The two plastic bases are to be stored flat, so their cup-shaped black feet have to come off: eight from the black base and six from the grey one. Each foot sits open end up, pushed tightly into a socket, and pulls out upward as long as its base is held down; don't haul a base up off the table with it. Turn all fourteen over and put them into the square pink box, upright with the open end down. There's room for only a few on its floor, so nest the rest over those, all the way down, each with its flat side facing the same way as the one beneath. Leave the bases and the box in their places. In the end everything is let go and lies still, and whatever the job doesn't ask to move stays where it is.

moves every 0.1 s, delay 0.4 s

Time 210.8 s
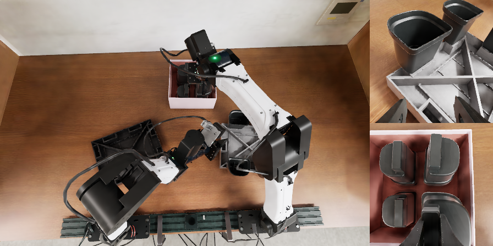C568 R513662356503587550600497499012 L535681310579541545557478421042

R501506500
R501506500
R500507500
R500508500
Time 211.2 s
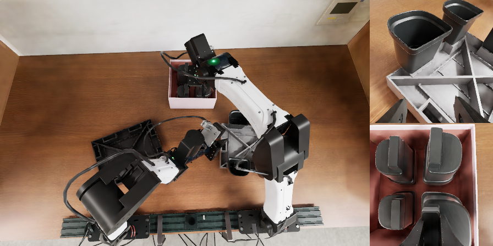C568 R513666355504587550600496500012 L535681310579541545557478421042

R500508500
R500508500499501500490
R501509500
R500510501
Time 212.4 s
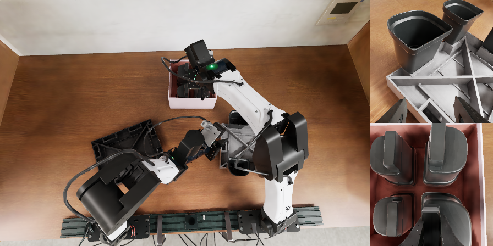C568 R513671356503586551600497500012 L535681310579541545557478421042

R499516499
R500515498
R499512499
R499512499
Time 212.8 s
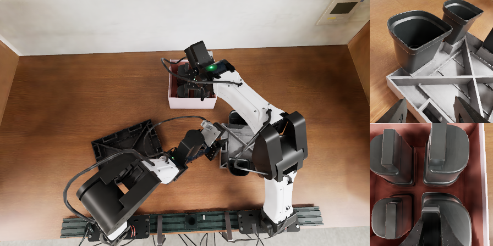C568 R513672357503586551600497500012 L535681310579541545557478421042

R499509499
R499504500
hold
hold
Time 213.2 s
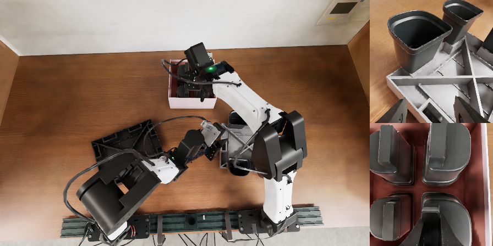C568 R513674356503586550600496500012 L535681310579541545557478421042

hold
hold
hold
hold
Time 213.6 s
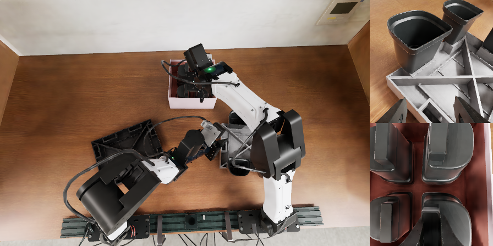C568 R513676356504587549600496499012 L535681310579541545557478421042

hold
hold
R500501500500499500529
R500501500500499500529
R500501500500499500520
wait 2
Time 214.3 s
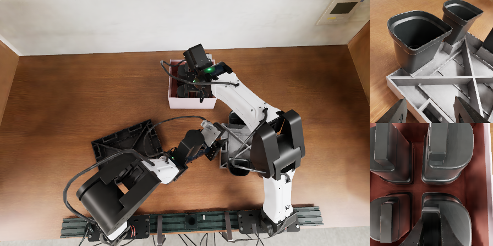C568 R513676356504587550600496499016 L535680310579541545557478421042

hold
R499469503503500502500
R498439507507500503500
R505417500507500504500
R511402496508500506500
R528433472497500505521
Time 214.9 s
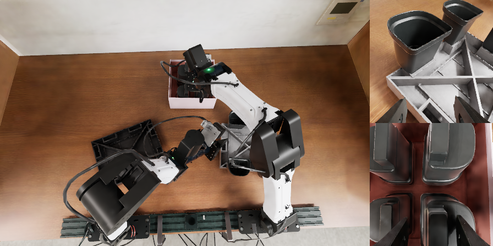C568 R513676356504587549600496499040 L535680310579541545557478421042

R539460458490500504521
R549483452485502504526
R551499450482502503517
R550507453482503504524
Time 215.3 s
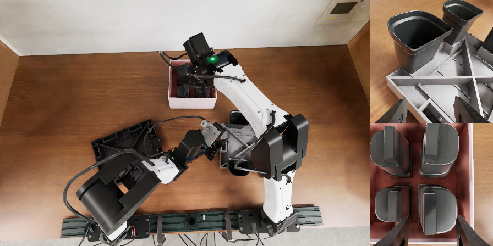C568 R515663352506589545600494500045 L535680310579541545557478421042

R550507456484504504517
R545510459485504505510
R540515460485504505500
R524521471488502504500
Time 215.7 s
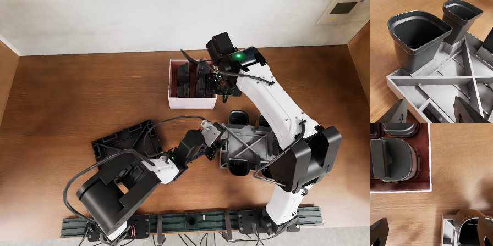C568 R531661335507597525600493496081 L535680310579541545557478421042

R511525481492500504500
R503513491497499503500
R500502497500499503500
R499495501502499503500
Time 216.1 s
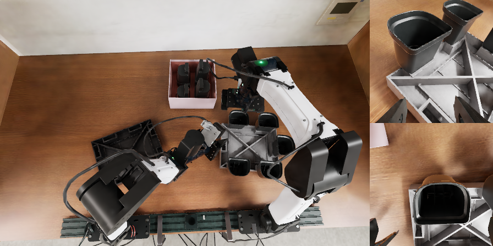C568 R546669321507600503599493490095 L535680310579541545557478421042

R500495501502499502500
R500494501
R500494501
R500493501
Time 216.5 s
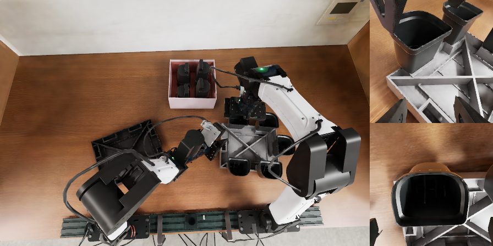C568 R548675317506600497599494491095 L535680310579541545557478421042

R501494501
R501494501
R500494501
R500495501
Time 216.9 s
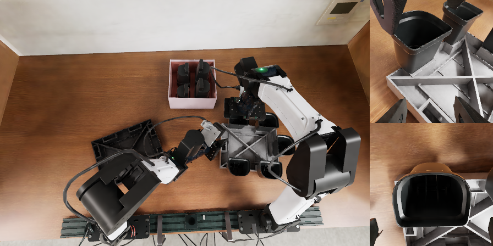C568 R547675317506600497599494492095 L535680310579541545557478421042

R500496501
hold
hold
hold
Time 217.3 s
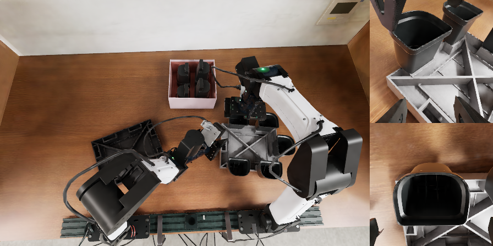C568 R548674317505600497600495492095 L535680310579541545557478421042

R500508501 L504500504501499499500
R499516502499500500500 L509500509502498498500
R500526499 L507514506
R501533496496500500500 L504529504500499500500
R501532494495500499500 L500538502498499502500
R501529494495500499500 L499537501497499503500
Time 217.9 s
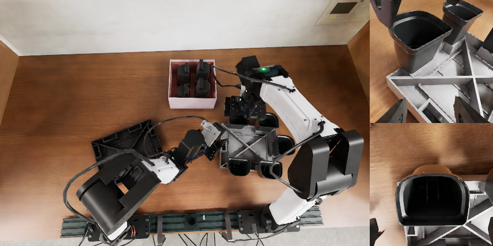C568 R547674318504600499600496491095 L535680310579541545557478421042

R501521495495500499500 L500529501
R501514495496500499500 L500525501
R500512495496500499500 L497524498498499502500
R501512495496500499500 L494526495496499504500
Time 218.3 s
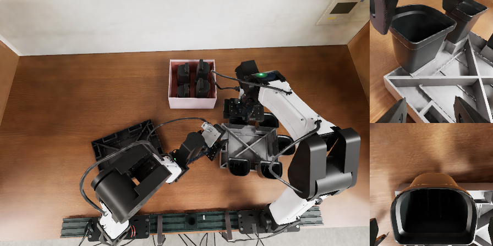C568 R547680319503600502600497491095 L536685311580538546557478421042

R501512495496500499500 L490531492494499506500
R500512495496500499500 L488536489493500508500
R500512496496500499494 L479557482488499513500
R501512496496500499494 L471574475484499517500
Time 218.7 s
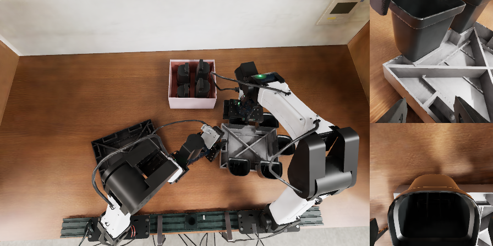C568 R547681319503600502600497491095 L536690311579539546557478421042

R500511496496500499488 L472573475485499517500
R500509497497500499488 L473569477486499516500
R500506498498500500488 L473567477487499517500
R500502499499500500488 L473567477487500517500
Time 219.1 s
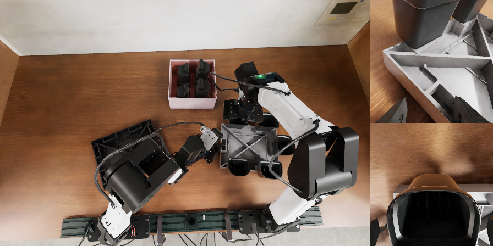C568 R547681318504600501600497491091 L535693310579542546558477422042

R500501500500500500488 L473567477487500518500
R500501500500500500488 L473567477487500518500
R500501500500500500494 L473567477487500518500
R500501500500500500494 L473567477487500518500
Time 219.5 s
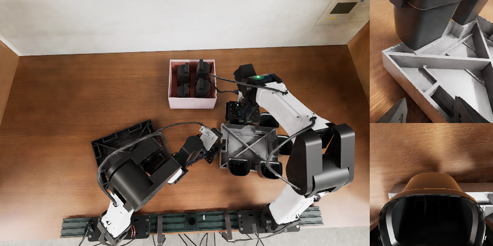C568 R548683317504600498600496491077 L535693310579540546557475422042

R500501500500500500494 L473567477487500518500
R500501500500500500504 L473567477487500518500
R498488507504500501500 L473567477487500518500
R497474514508500502500 L473567477487500518500
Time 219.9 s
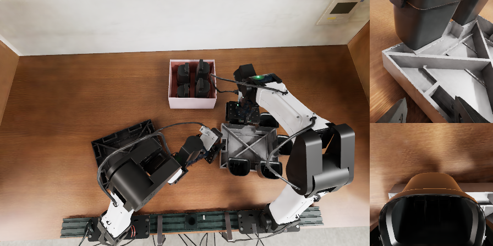C568 R548683317504600498600496491077 L535693310579540546557475422042

R497465514509500502500 L473567477487500518500
R497457514510500502500 L473567477487500518500
R496445514510500502500 L473567477487500518500
R497436514511500502500 L473567477487500518500
R494432519509506506500 L473567478487500518500
R490435521505512509500 L473567477487500518500
R481438533505522520500 L495517498499500505500
R475443546506531528500 L518468518511501492500
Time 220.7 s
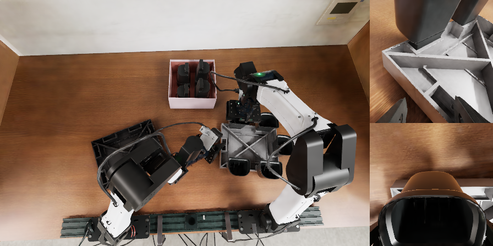C568 R548679317504600497600496491077 L535693310579540546557475422042

R473445547503536535500 L514450514509501494500
R471442542501537538500 L511433511507501496500
R472441536498536541500 L497420523500497484500
R472442531495535543500 L488416540494493469500
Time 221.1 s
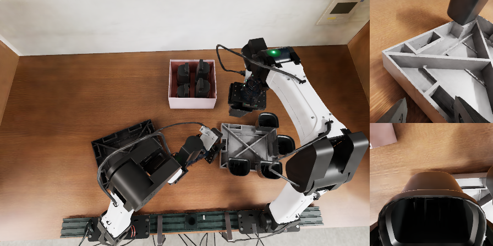C568 R544660325494600502598507480077 L535693310579540546557475422042

R475447524489532545500 L473439548481492461500
R476450521486529546500 L464456548472494457500
R479453512481526548500 L463457543469501455504
R481454502477522548500 L465459541469506455500
